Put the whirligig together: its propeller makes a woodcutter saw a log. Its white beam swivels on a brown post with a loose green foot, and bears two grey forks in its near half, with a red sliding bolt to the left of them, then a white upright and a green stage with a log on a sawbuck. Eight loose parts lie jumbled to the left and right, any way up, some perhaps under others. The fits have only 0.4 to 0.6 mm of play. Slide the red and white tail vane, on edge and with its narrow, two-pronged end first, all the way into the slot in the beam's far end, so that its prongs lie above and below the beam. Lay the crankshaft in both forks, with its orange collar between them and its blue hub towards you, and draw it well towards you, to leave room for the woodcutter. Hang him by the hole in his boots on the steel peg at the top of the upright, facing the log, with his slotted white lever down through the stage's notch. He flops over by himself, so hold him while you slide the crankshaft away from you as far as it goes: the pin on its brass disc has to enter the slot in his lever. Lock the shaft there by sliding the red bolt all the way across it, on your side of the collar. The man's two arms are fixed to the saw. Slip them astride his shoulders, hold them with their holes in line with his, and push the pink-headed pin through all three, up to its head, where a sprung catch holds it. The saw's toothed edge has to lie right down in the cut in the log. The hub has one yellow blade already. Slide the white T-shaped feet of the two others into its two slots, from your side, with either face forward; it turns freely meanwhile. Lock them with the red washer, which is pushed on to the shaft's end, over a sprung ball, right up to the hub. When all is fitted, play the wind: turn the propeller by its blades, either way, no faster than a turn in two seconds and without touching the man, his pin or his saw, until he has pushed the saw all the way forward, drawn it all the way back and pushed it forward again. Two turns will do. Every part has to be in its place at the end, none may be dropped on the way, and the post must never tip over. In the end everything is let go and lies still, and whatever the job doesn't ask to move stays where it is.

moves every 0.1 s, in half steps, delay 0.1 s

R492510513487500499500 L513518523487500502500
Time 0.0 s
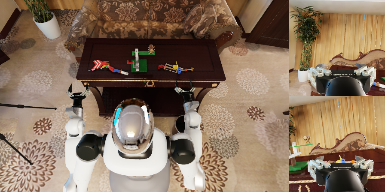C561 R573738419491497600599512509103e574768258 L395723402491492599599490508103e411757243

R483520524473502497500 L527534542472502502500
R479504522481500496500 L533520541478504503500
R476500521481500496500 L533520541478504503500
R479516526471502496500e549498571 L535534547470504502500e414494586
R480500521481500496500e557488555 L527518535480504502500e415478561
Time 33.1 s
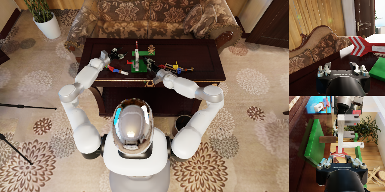C561 R502744470438506578495400504038e603698353 L462751503563523574573514433063e393711362

R522502454493506497500e538498464
R523500455493506497500
R538504452488510494500
R553504447486514490500
R529498461491508494500
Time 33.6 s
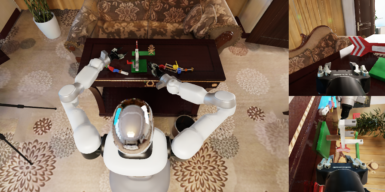C561 R511746460446516582490401512038e612694343 L462751503563523574573514433063e393711362

R530500462491510494500
R548506460486516490500
R554504455486516490500
R552502459485516489500e529492454
R558506460482520488500e525492456
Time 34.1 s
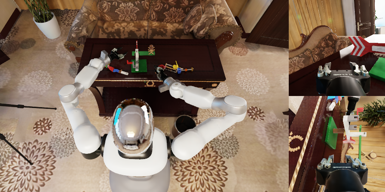C561 R523747451459530586484405525038e619689333 L462751503563523574573514433063e393711362

R544496469487516492500
R544498472486516490500
R560502474484522487500
R544498479489516491500
R545500484486516490500
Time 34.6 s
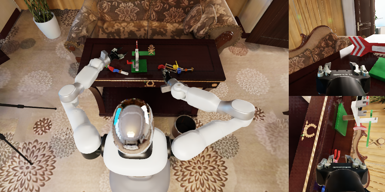C561 R538749444478545586480411542038e623686326 L462751503563523574573514433063e393711362

R562508484481522486500
R545498491489516491500
R543500492489514491500
R565508492482514488500
R546498500492516488500
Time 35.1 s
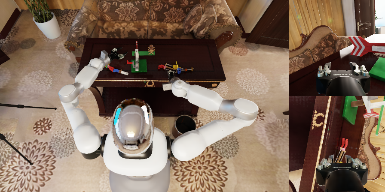C561 R551751440495559581480420557038e622678326 L462751503563523574573514433063e393711362

R523496501497514492500e411312551
R547498502493518483500e398320549
R582498507487522477500e411372530
R573496511489518484500
R565498516491516487500
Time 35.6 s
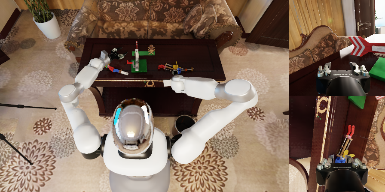C561 R563752441514566573482429568038e605648334 L462751503563523574573514433063e393711362

R570506520489518488500
R570504525489518488500
R546500517493510493500e449464518
R534500521494506495500e446464520
R534498525495506493500
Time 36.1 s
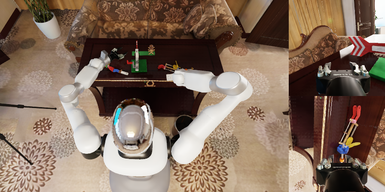C561 R575753444526571565486436575038e596641338 L462751503563523574573514433063e393711362

R534498525498508494500
R527504518497506495500e454482522
R519504514495504496500e446476520
R519496516
R519498514501504497500
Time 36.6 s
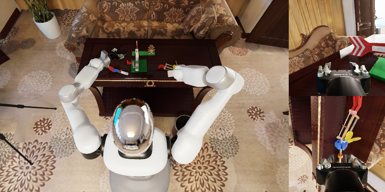C561 R581754449532572562487439578038e585636343 L462751503563523574573514433063e393711362

R516502509499504498500e459486514
R513504508496502498500e448482516
R516496513498502494500
R513498508
R504502502
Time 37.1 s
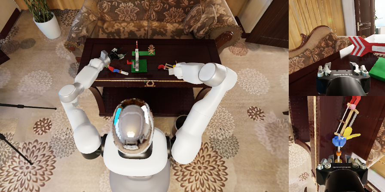C561 R584753452535572560488440579038e579634345 L462751503563523574573514433063e393711362

Re482492502
Re482492502
hold
hold
hold
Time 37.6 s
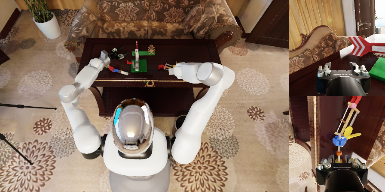C561 R585754452535572560488440579038e576634347 L462751503563523574573514433063e393711362

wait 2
R509516513
R518532526498500501500
R521540527
R518532522e485524527
R510522515e482514520
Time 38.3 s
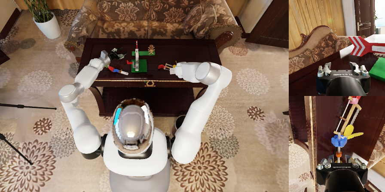C561 R588759456535573559488441580038e576638350 L462751503563523574573514433063e393711362

R507516510
R505510504
R500506500
R500502500498500501462
R500502500498500501462
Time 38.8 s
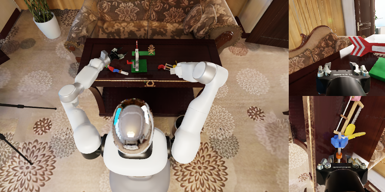C561 R589761458535573559488441580027e574640352 L462751503563523574573514433063e393711362

R502502499500500500473
R502502499500500500481
R501502497500500500481
R501502497500500500481
R500492500
R500484500
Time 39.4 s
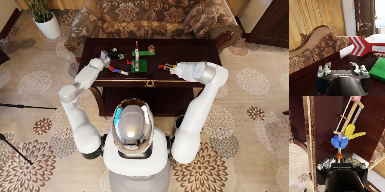C561 R589761458535573559488441580020e574639352 L462751503563523574573514433063e393711362

R500466500
R498456501
R498444504
R498438504
R499458506
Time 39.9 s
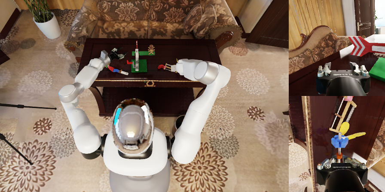C561 R589753457535573558489441580020e574635348 L462751503563523574573514433063e393711362

R499482506
hold
hold
R474488487495490496490 L498500489500502510471
R450476474492482491490 L495500479499506520471
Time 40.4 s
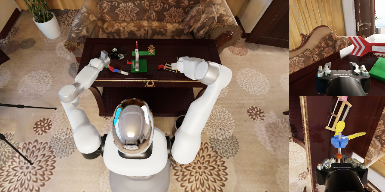C561 R588749457534573559487442580020e573632346 L462751502563524574573515433061e392710361

R435466469490478490490 L495496472501508523478
R460478481494486495490 L502498482500504514493
R458480485494486495490e505486482 L501502480499506516500
R446480481492480491490e505486479 L499504474499510523500
R431476482493478493490 L492498474500508524500
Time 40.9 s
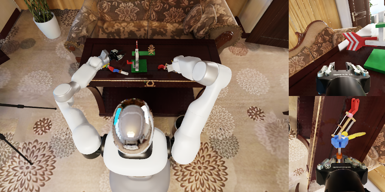C561 R577744451531575558471450581020e568626342 L461751497562535571565527429038e388704359

R431476482493478493490 L497500471497510524500
R430476483492476491490 L500502468495512525500
R437478485492478491490e510492486 L497500475497510524500
R436478488492476491490e521498488 L495500475495510525500
R429480488491476494490 L497502471494512526500
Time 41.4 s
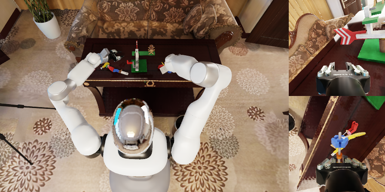C561 R561739447526578557451460577020e566622338 L459752491558550564552538424038e385696358

R433482490493478493490 L496498476495510521500e497482499
R435480494494476492490e505498497 L495502475493512522500e501484502
R433480490492474491490e514504500 L495502472491514523500
R434486492492478496490 L498494480495512521500
R434486497495476493490 L499500477493512522500
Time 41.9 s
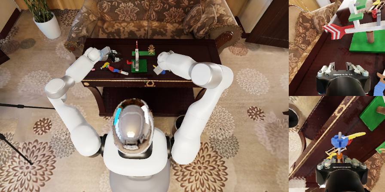C561 R545735444520581556433470568020e566622337 L457752484552565555535543416038e385690359

R430484497493474490490e503506508 L495504472490514524500
R437482497494478492490e515512511 L500498478492512520500
R432486500495478496490 L494500480492512520500
R428488498494472492490 L492504474490516524500
R438488501495476493490e501514516 L495498482492514520500
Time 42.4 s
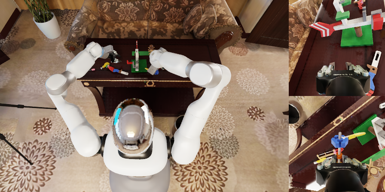C561 R530732442514582555418479553020e565623339 L455753477544579543516540410038e388683361

R439488503495478493490e511522524 L496498481491514518500
R430492504494474495490 L490502475488516521500
R433492502497476495490 L494498480492514517500
R439490506497478492490e497520524 L492498481492514517500
R432492508494474492490e501530533 L491504472488518521500
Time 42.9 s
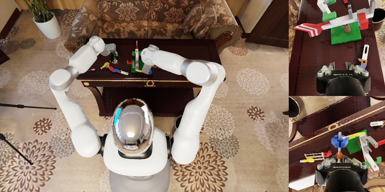C561 R514729443510584554406490533020e562626343 L453753470533590529496532405038e395676364

R432494508496476498490 L496498481490516517500
R437494511497478495490 L492498481491516516500
R431496513497474492490 L487500475489520520500
R439496513498476494490e496538537 L494500477491516516500
R448498516498480497490e508546540 L496498483494514512500
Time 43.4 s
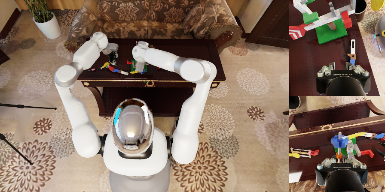C561 R500729445504585552401496514020e558630349 L451754464524596517478522405038e401672367

R450504515496482498490 L490500482491514511500
R453502516498484497490 L494498485492514510500
R461500514499488498490e497534527 L496498488496510508500
R473500514499490498490e509538528 L496500491497508507500
R479502505498494501490 L499500496498506504500
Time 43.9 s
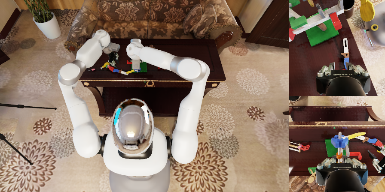C561 R489730448500587550400501499020e558638356 L450754459517598508465514407038e406670369

R489498502 L499500491496508505500
R497498502 L494500487495508506500e521482502
Re518524512 L497500485495510506500e524478503
Re522528514 L495498489496510508500
R496500498 L494500487493510507500
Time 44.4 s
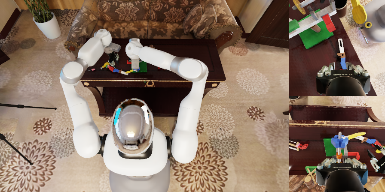C561 R489730449500586550400501498020e559642359 L449754456513599503458509410038e409668369

L498500489495510506500
L499502496498506504500
Re513516508 Le507490500
Re512516506 Le504490499
hold
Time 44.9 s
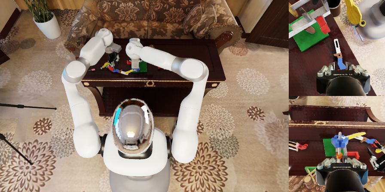C561 R488729449499586550400500498020e561644360 L448754454510599499453504412038e411667370

hold
hold
R504506499
R506512498
R503512498
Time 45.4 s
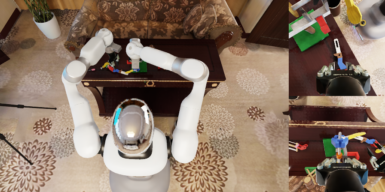C561 R489730448499587550400500498020e562646361 L449754455510600500453504412038e412667370

R502512499e514524510
R501514502e516528513
R499518498
R499514498
R500508500
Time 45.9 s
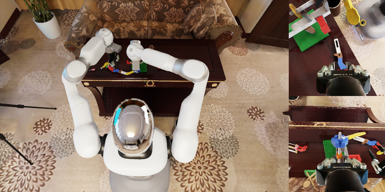C561 R489733448499587550400500498020e563649362 L449754455510600500453504412038e412667370

Re508510504
Re507510503
hold
hold
hold
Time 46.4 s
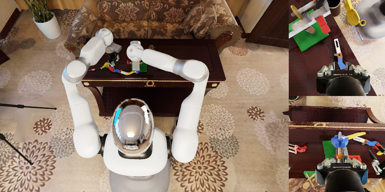C561 R489734448499587550400500498020e564651363 L449754455510600500453504412038e412667370

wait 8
R500502500
R500504500
Re510520508
R500504500e513522508
R496506498
R496504498
R499504498
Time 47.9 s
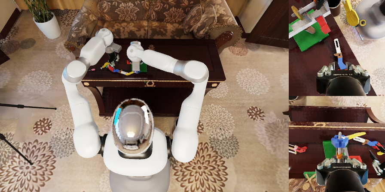C561 R489734449499586550400500498020e565654364 L449754455510600500453504412037e412667370

R500504500
R500504500e509516506
R500504500e509520506
R499504498
hold
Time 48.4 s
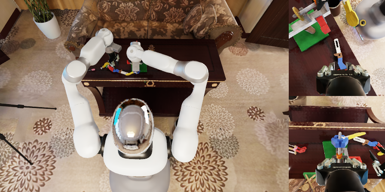C561 R489735449499586550400500498020e566656365 L449754455510600500453504412037e412667370

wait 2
R500504500
R500506500
R500508500
R502510499
R500508500e509516503
R501506502e509514503
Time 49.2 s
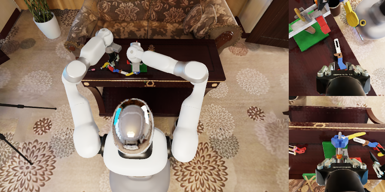C561 R489736448499586550400500498020e566657365 L449754455510600500453504412037e412667370

hold
hold
hold
R500500500501500502514
R500500500501500502512
R500500500500500500510
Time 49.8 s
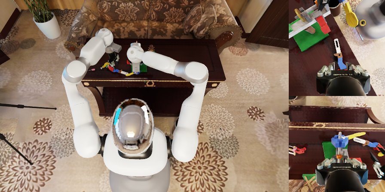C561 R489737449499586550400500498024e567659366 L449754455510600500453504412037e412667370

hold
hold
hold
hold
R501482487
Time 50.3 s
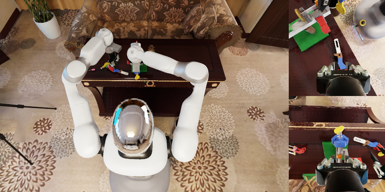C561 R489737449499586551400500498030e567658365 L449754455510600500453504412037e412667370

R500462476
R499446474
R499444474
R501466484
R501484497
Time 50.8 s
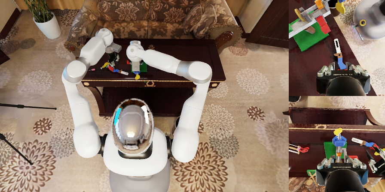C561 R489728443499587550400500498030e569654363 L449754455510600500453504412037e412667370

hold
hold
L502522499
L503544498
L500552493
L498544494
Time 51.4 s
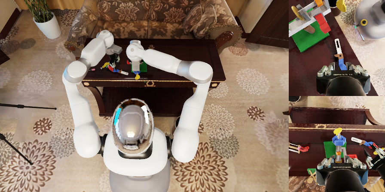C561 R489727443499586550400500498030e569654363 L450760455510600500453505412037e412668371

L499528498
L498522497
L499510498e507492500
L498506497e507490500
L497500499500500500463
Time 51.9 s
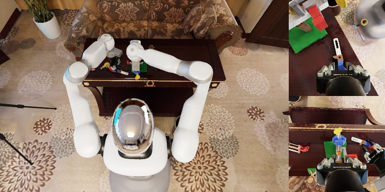C561 R489727443499586550400500498030e569653363 L449764454510599500453504412037e412670371

L499502498500500500463
L499502498500500500474
L499502498500500500484
L497502499500500500484
L497502499498500501484
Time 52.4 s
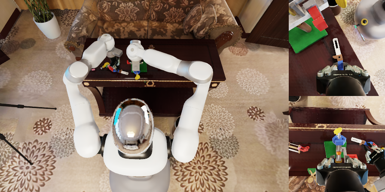C561 R489727443499586550400500498030e569653363 L450764455510599500453505412017e412669371

L499492498
L500484500
L503468501
L504454502
L505444504
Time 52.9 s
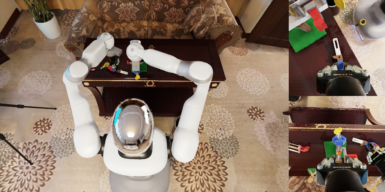C561 R489727443499586550400500498030e569653363 L449760454509600499453503412017e413668371

L505440504
L505460504e508474494
L505482504e508484497
hold
hold
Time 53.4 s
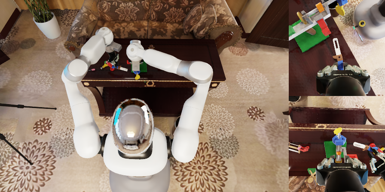C561 R489727443499586550400500498030e570654362 L449752454510600499453504412017e413663370

hold
hold
R526508489516496506470 L509486482503516501490
R552514481533492509470 L516472463504532499490
R553524468535488508480 L519464453504540499490
R527526462533486506500 L522468454504540499490
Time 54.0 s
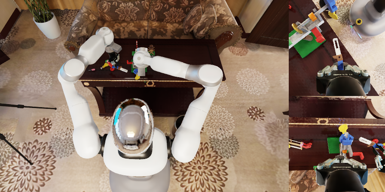C561 R497728442493575566400495494000e583656358 L451747449509600500438506422017e410658366

R515524465533486506500 L524470461504540499490
R513528467533488506500 L523470467507538500490e493456476
R507526468535488508500e547546484 L524470471507538500490e497456475
R503528469533488506500e539550490 L521468471507538503490
R501528470532490507500 L522472475509538503490
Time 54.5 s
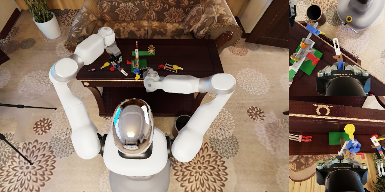C561 R501730438483550585402494484000e597663352 L456740442510600503417509445017e407650361

R498526472532490507500 L524470479511538502490
R499528474533490506500 L528468481511538502490
R497528475533492506500 L529470482514536503490
R496532476533494506500 L530468487517536503490
R489530476533492506500e505598514 L530468487516534506490
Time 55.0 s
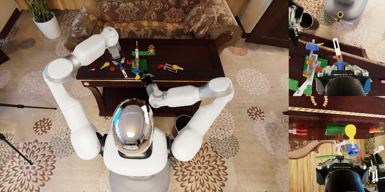C561 R501732434474517595403494474000e600675353 L461732438508599511403511476017e404645356

R487532477533492506500e510618508 L533468492519532506490
R493532483532496507500 L533468495522532507490e476506490
R480530482533494509500 L531470496523530509490e473510492
R472530480535494508500e483620500 L535472498525528507490
R456534482533496506500e475642493 L536474502528526510490
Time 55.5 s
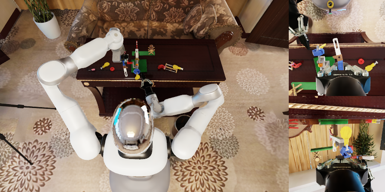C561 R496735429467482593406499466000e597697357 L468724438506596528400505505017e400643353

R448532485535498508500 L532472505531522510490
R462520490521498505500 L532476505531518510490
R488516501e501554477 L532476507532516512490
Re521542466 L532478512534512511490
R504502499 L532478512534510511490
